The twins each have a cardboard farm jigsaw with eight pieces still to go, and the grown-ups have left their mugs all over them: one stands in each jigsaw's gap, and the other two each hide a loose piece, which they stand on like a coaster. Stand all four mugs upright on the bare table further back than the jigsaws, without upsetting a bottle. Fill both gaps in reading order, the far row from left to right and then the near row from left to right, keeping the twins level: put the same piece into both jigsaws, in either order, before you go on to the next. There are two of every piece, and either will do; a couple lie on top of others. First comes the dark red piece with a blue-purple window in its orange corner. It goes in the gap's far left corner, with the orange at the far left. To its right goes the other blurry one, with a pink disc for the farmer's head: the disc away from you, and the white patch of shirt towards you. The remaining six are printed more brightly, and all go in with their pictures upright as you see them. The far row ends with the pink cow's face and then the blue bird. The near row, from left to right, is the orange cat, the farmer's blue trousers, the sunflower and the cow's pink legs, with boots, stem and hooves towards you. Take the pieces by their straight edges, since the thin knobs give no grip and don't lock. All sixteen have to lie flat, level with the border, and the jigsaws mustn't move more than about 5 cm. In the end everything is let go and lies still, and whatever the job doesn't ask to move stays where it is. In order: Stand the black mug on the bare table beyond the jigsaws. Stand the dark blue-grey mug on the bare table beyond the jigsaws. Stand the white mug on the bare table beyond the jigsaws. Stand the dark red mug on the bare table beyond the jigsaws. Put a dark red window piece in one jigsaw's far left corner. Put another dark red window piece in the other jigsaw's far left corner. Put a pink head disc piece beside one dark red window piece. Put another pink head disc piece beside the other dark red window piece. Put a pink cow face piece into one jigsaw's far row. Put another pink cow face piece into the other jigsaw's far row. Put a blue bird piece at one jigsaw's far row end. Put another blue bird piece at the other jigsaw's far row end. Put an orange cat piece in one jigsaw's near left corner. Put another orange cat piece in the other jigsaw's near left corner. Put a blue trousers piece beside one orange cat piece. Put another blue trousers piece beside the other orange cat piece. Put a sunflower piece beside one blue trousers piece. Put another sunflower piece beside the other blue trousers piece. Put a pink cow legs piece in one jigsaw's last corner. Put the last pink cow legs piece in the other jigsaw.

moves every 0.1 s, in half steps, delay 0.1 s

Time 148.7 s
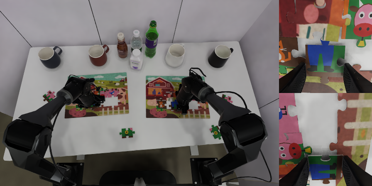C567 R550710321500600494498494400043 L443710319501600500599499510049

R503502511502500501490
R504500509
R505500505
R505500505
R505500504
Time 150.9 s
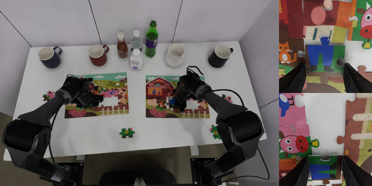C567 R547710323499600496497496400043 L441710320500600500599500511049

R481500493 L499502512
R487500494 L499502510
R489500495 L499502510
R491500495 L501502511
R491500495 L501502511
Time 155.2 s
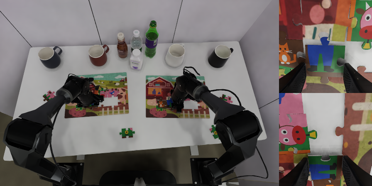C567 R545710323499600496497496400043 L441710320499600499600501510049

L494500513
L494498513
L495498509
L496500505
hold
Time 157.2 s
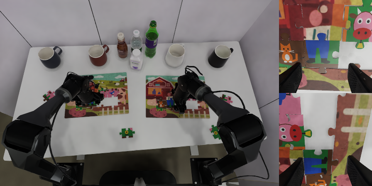C567 R547705320500600494508494401056 L443706321499600501600501509060

R592490444495390503500 L591492415508500500500
R598498437493384502500 L594498412508498500500
R597500439495382503500 L597498417510498501500
R597498439495382505500 L597498419511498499505
R597500439494380507505 L595498418511496499506
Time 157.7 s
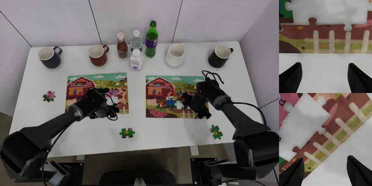C567 R564703308501599490573492433056 L462704304497600506600502506062

R597500441494380507505 L595498418511496499500
R597500439492380508500 L595498416511498499500
R597502441492382508500 L595500418511498499500
R582512452494400509500 L573514439509498498500
R567524460496418507500 L551524458506496500500
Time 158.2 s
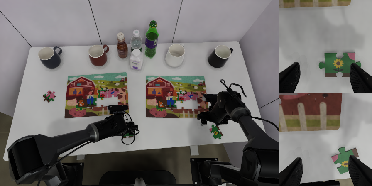C567 R583705296504599485600497507060 L481704288497599513600502505066

R543524480499450502500 L527524478
R526518497504472499500 L516518488
R515508504505488497500 L510510494
R509504505504494499500 L505506495
R508502502 L503504497
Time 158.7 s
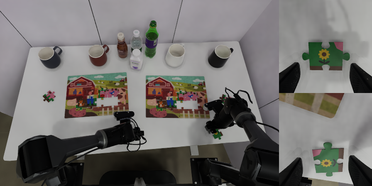C567 R589708292505599484594500534060 L486707284497599516600502507066

R506502502 L501502496
R505500504 L501502496
R505500504 L501502496
R505500504 L499502496
R503500503
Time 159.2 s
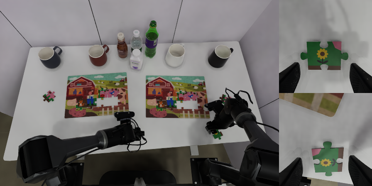C567 R590708292505599484594501535060 L487707284497599516600502507066

hold
hold
hold
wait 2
R499504502500498500500 L499506502499498498500
R499508504500494500500 L498512506499496496500
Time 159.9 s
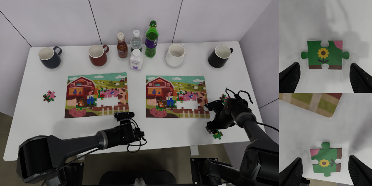C567 R590708292506599485593500536060 L486708284497599516600502507066

R499516504 L498518506499494496500
R499520502 L498522506499494496500
R498520499 L497520503
R498516499 L497516503
R498510499 L499510504
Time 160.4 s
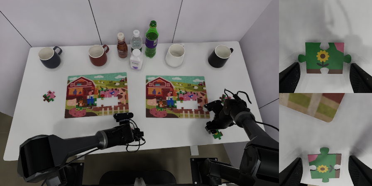C567 R590711293506599486593500538060 L486711284499599515600499509066

R499506498 L499506504
R499504498 L497504503
R499504498 L499504504
R499504498 L498502506
R499504498 L497504503
R499504498 L499502504
R499504498 L499502504
L499502504
L499502504
hold
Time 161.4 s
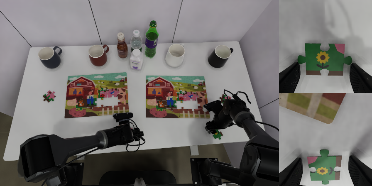C567 R590711293506599486593500538060 L486711284499599516600499510066

hold
hold
R499502498498500499475 L500502500499500502475
R499502498498498499475 L500502500499500502475
R500502500501500498486 L501502498500500500486
R502500501501500498492 L502502499500500500492
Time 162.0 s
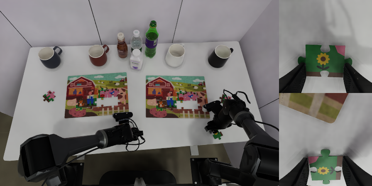C567 R590712293506599485592500538043 L486712285499599516599500510049

R502500501501500498492 L502502499500500500492
R502500501501500498492 L502502499500500500492
R502488501 L502494499
R500478500 L502486499
R485462517503532497490 L494466509
R472448534508562492490 L485446519498500499490
R457452552515594490490 L459450545494502500490
R446466560518612488490 L436460568490502497490
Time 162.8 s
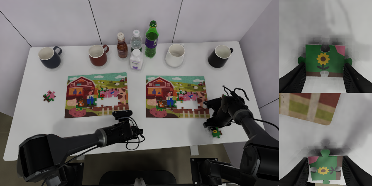C567 R588708295507598484598496521043 L485709287498599516599500510049

R441478563517620490490 L422474582488502499490
R440484562515622492490 L421480586486502496490
R440486560514622493490 L423480587486502496490
R440486560514622493490 L423482585486504496490
R440486560512622495490 L423486585486504496490
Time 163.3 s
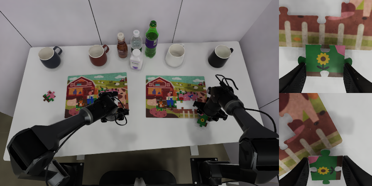C567 R578706306506599489582489444043 L469706306499600508599500512049

R440486562511622497490 L423488585486504496490
R440490562511620499490 L441500563488504497490
R439496558511618499490 L459510543493504496490
R453508543508586500490 L483514518495504496490
R469516531508556502490 L495512509
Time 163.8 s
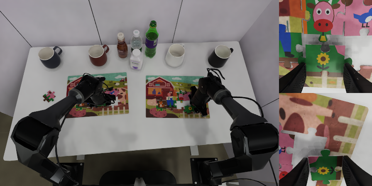C567 R566707317503600491515491402043 L454709320499600500599501511049

R482512520505526504490 L505504505
R488506513505512504490 L507500504
R492500508503504503490 L508498502
R492498506 L508498502
R493498504 L506498500
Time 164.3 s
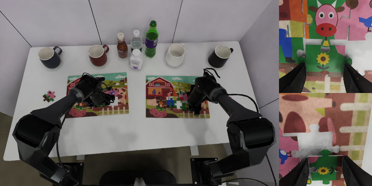C567 R564710319502600493499493400043 L454710321500600499600500510049

R493498504 L506498500
R493498504 L506498500
R493498504 L506498500
R493498504 L504498499
R493498504
R495498503
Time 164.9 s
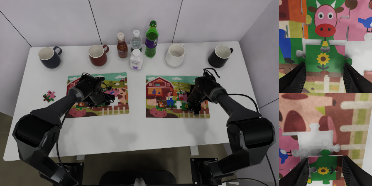C567 R564710319502600493498493400043 L454710321501600499599499510049

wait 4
R501500502
hold
R501500504
R502500507502502499490
R503500511
R503500513
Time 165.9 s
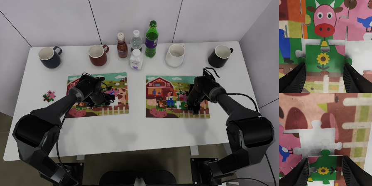C567 R563710320501600493498493400043 L454710321501600499599499510049

R503500513502502501490
R505500512
R504500509
R504500507
R505500504
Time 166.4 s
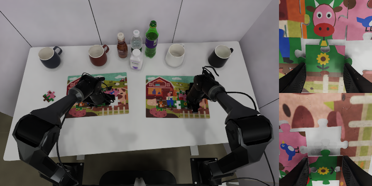C567 R563710322501600494497494400043 L455710321501600499600499510049

R506500502
R506500502
R504500501
R504500501
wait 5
R497500503
R495502505
R495502503
hold
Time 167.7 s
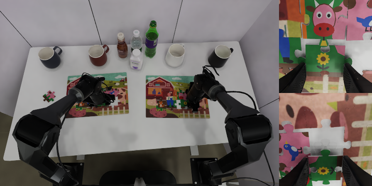C567 R563710323501600495497495400043 L455710321501600499600499510049

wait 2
R496502499
R496502499 L499500502
R490502499 L497500503
R486502498 L495500505
R480502497 L494502509500498500490
R476502496 L493500511
R476502496 L494500513
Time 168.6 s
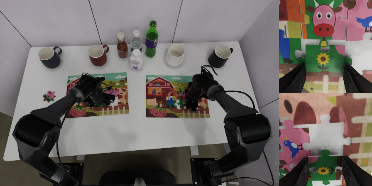C567 R561710323501600495496495400043 L454710321501600499599499510049

R478502496 L494502513
R485502496 L495500509
R488502497 L496500507502500501490
R493502496 L497500503
R493502496 L497500503
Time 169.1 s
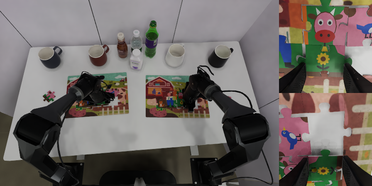C567 R558710323501600495496495400043 L454710323501600500599499510049

R495502496 L495500503
R495502496 L495500503
R495502496
R495502496
R497502497
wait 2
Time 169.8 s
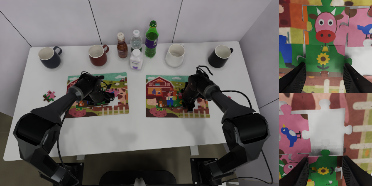C567 R557710323501600496496496400043 L454710323501600500599499511049

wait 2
R501502498500500500514 L500500500500500500514
R501502498501500498514 L500500500500500500513
R501500498500500500510 L500500500500500500509
R502496501
R504496501
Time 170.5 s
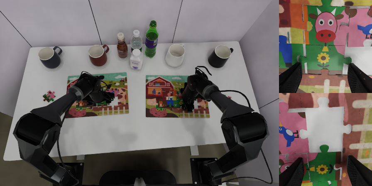C567 R557711323501600495497495400056 L454710323501600500599499511060

R504496501
R502486501 L500490500
R500476500 L500480500
R500478500 L500482500
R500482500 L499488498
R499486504 L499492498
R499486504 L499492498
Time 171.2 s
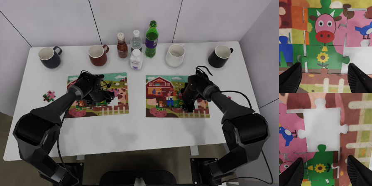C567 R557710322501600494497494400056 L454709323501600500599499511060

R499486504 L499492498
R498486506 L499492498
R499490504 L499494498
R499494504
hold
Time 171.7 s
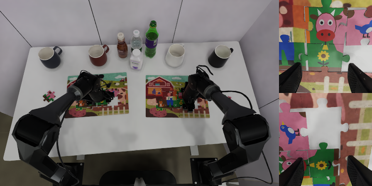C567 R557708323501600495497495400056 L454708323501600500599499511060

hold
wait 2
R500492500 L498490499
R500484500 L496478499
R533480501502478499500 L448478507502518499500
R567482504506456500500 L401484513505534497500
